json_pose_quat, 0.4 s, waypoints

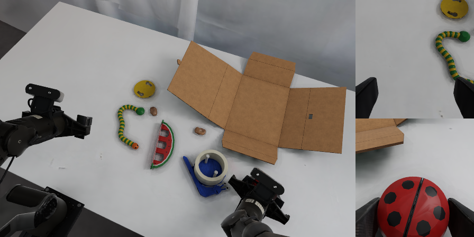R 292 -191 23, 72 -22 -66, -27 -96 2, 64. L 217 334 152, 63 11 -77, 16 -99 0, 81. Camera 26 -50 732, 45 20 -87, 41 -91 0
{"right": {"position": [0.292, -0.191, 0.023], "rotation": [0.067, 0.902, -0.121, 0.409], "gripper": 0.064}, "left": {"position": [0.217, 0.334, 0.152], "rotation": [0.030, -0.937, -0.074, -0.341], "gripper": 0.081}}

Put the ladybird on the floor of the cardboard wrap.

{"right": {"position": [0.293, -0.188, 0.068], "rotation": [0.048, 0.890, -0.128, 0.436], "gripper": 0.056}, "left": {"position": [0.217, 0.335, 0.152], "rotation": [0.030, -0.937, -0.074, -0.340], "gripper": 0.082}}
